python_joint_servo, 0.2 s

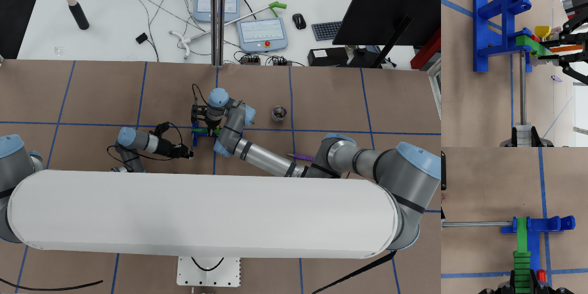R joints 36 -33 70 -81 116 -22, 535 16 103, 2 12 -99, 100 -4 1, 23. L joints -34 -117 -74 -182 -123 -96, 409 106 105, -2 -81 -58, -1 -58 81, 22. Camera -153 -25 1505, 40 -1 -92, 2 -100 1
right.servo_j([0.629, -0.571, 1.228, -1.413, 2.018, -0.376])
right.gripper.move(0.023)
left.servo_j([-0.599, -2.040, -1.295, -3.169, -2.150, -1.674])
left.gripper.move(0.022)

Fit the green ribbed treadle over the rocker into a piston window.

right.gripper.move(0.000)
left.servo_j([-0.600, -2.042, -1.292, -3.171, -2.154, -1.674])
left.gripper.move(0.000)
